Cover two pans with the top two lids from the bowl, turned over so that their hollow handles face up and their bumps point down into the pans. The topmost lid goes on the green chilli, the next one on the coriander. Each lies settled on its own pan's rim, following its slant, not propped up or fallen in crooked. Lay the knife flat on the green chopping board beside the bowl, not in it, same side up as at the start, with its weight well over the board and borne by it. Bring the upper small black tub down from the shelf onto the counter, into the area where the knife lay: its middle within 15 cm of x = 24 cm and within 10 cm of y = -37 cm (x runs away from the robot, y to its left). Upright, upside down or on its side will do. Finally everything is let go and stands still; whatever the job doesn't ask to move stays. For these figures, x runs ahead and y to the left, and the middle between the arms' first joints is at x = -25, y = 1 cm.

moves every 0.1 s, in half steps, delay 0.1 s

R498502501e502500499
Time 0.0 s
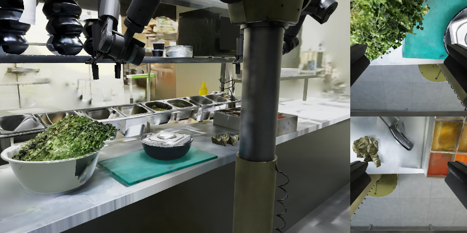C511 R599523656501600499576500565079e644486641 L436522522500600500575500567080e450488479

R495510504501496502500e506502500
R489524510501490502500e514504497
R483536512503488503500e518506498
R479546513504484505500e526508496
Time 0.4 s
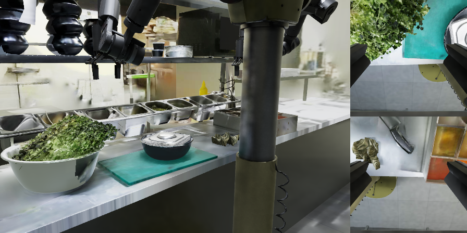C511 R596526658499600500573500569079e645486641 L436522522500600500575500567079e450488479

R477558514502480506500e530510494
R475566513503480508500e534510493
R473574509503478508500e540510493
R475582506503474508500e542508492
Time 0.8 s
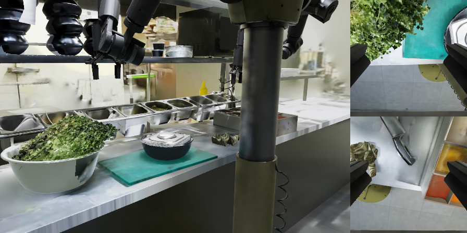C511 R590539660493600503561502579079e652489639 L436522522500600500575500567079e450488479

R478588503503474509500e546508491
R484592497503476509500e549508490
R489594493503476509500e549506490
R496594489503478509500e547502490
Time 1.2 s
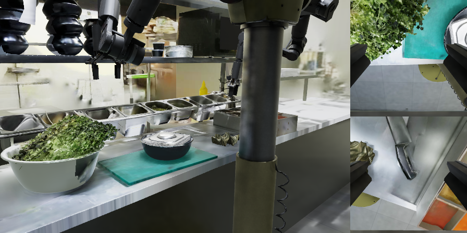C511 R585558660485599504543503590079e662491637 L436522522500600500575500567079e450488479

R502592487501480510500e547500490
R509590484501480508500e545498489
R515586482503482508500e545498489
R521580482505484509500e545496489
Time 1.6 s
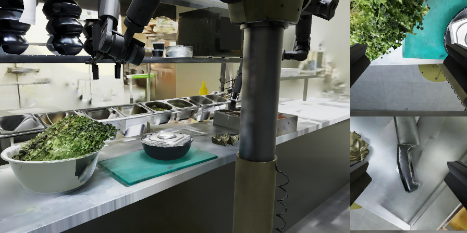C511 R585577657477597503527503596079e671491635 L436522522500600500575500567079e450488479

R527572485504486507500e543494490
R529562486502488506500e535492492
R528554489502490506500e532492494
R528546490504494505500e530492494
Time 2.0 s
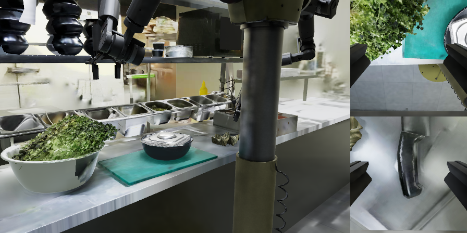C511 R589591654471596503516502599079e679490633 L436522522500600500575500567079e450488479

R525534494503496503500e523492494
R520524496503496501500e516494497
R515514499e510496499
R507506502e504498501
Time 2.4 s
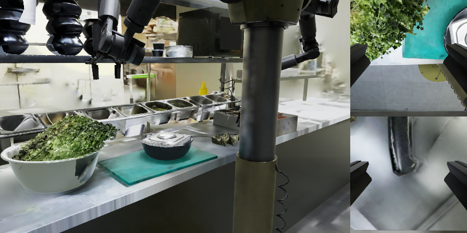C511 R593597652469595504512500599079e683489632 L436522522500600500575500567079e450488479

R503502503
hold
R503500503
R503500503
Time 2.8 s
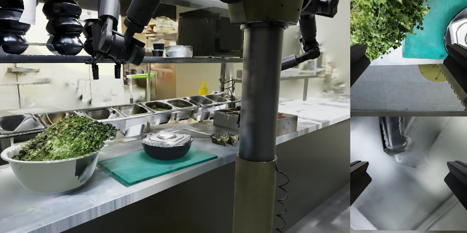C511 R594598652469595504512500599079e683489631 L436522522500600500575500567079e450488479

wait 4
R477502495e483510499
R427504482e442528498
R385502471e408538495
R399496475e420528495
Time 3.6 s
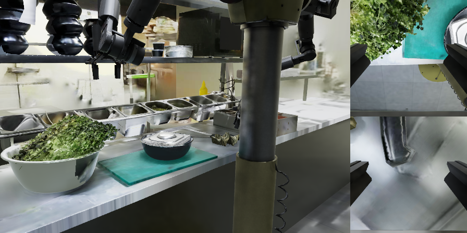C511 R586599650470595504513500599079e678492631 L436522522500600500575500567079e450488479

R452496489e463512498
R489498497
hold
hold
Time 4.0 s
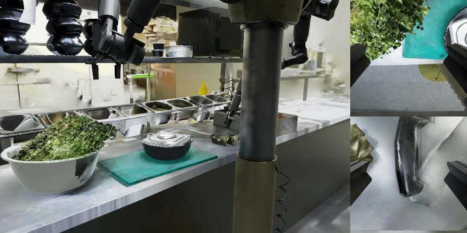C511 R575598647469595504512500599079e668495631 L436522522500600500575500567079e450488479

hold
R497512499501500502479
R496524499501500502479
R495528497500500500484
R492526496
R493528498500500500505
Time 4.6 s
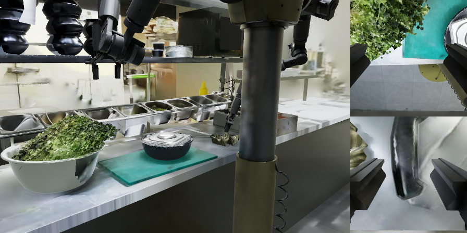C511 R575603648469595504512499599054e667497629 L436522522500600500575500567079e450488479

R493528498
R495520497
R493518498
R492524501
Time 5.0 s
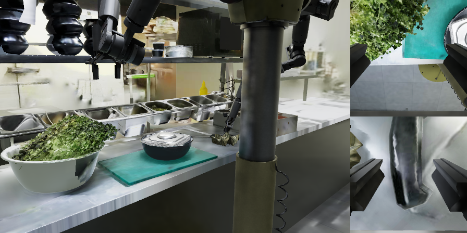C511 R574608648469595504512499599056e664499627 L436522522500600500575500567079e450488479

R490526501
R492524501
R496512499500500500463
R497502499500500500463
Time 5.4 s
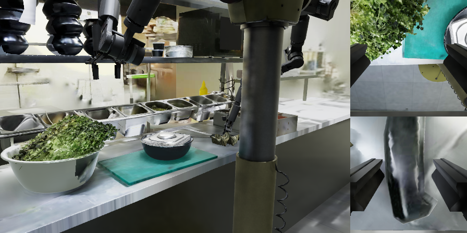C511 R573613647469595504512500599053e661500626 L436522522500600500575500567079e450488479

R502500499500500500470
R500500500
R500500500
R501502504
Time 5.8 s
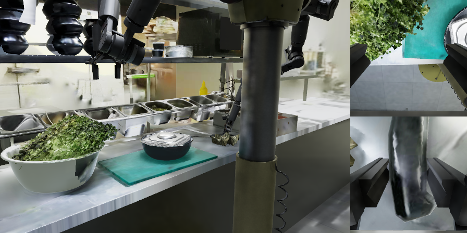C511 R573612647469595504512500599042e662500626 L436522522500600500575500567079e450488479

R501502502500500500514
hold
R500500500500500500496
R500500500500500500491
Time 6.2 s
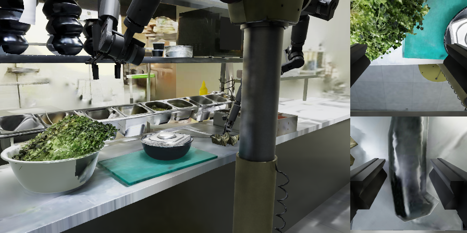C511 R573612647469595504511500599050e662500626 L436522522500600500575500567079e450488479

R500500500500500500491
hold
hold
R501456489500500500477
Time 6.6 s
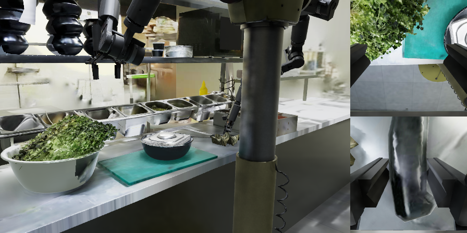C511 R573612647469595504511500599042e662500626 L436522522500600500575500567079e450488479

R499414477500500500477
R492410456502498499478
R483420436
R480424427
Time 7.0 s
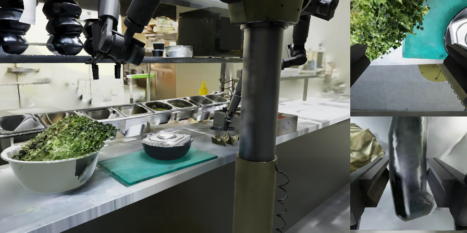C511 R572597640469595504512500599042e666497629 L436522522500600500575500567079e450488479

R478422427
R478422427
R477422425
R477422425
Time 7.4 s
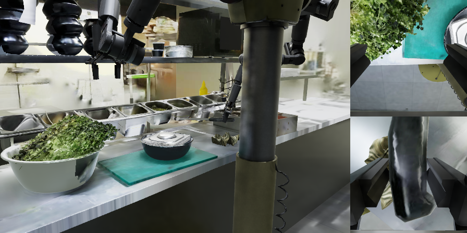C511 R567580624469595504512500599042e663497630 L436522522500600500575500567079e450488479

R475422426
R483456457
R494488487e490494508
Re501492508
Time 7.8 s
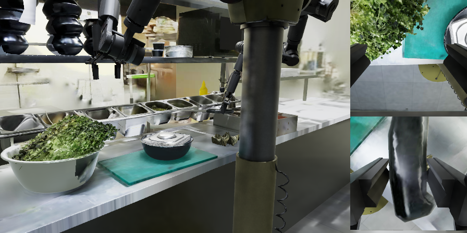C511 R563568612469595504511500599042e656498629 L436522522500600500575500567079e450488479

hold
hold
hold
R496506495498502501490e497502497
R487524481495510497490e481512487
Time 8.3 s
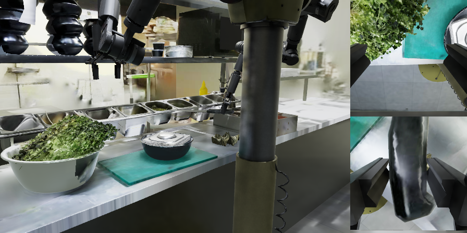C511 R563568612469595504512500599042e655497629 L436522522500600500575500567079e450488479

R476548460494520496490e459522472
R466566437494528494490e440530455
R460576418493532492490e427534440
R454578406496532493490e420532430
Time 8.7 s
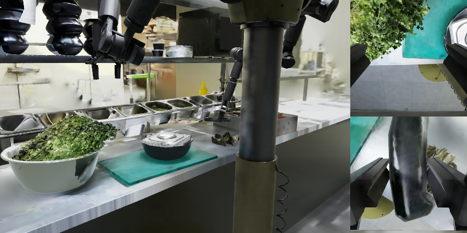C511 R559580603474596505529503596042e647501623 L436522522500600500575500567079e450488479

R454572400501530496490e417526422
R454560400504528499490e420518417
R451546405507524502490e424510418
R451530415508520506490e432502422
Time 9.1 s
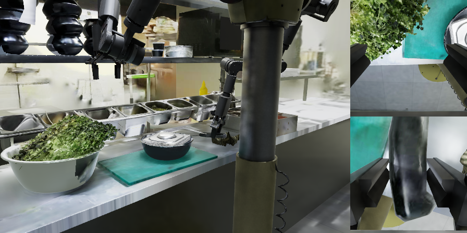C511 R549595583479597511551502586042e630506607 L436522522500600500575500567079e450488479

R455516429509514508490e444498432
R464506449506510506490e458496449
R475500470504506505490e475496468
R490500489e492498488
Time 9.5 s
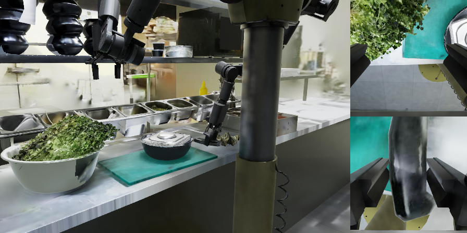C511 R542598570476595518560500580042e620506595 L436522522500600500575500567079e450488479

hold
hold
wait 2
R494510496
R490520491
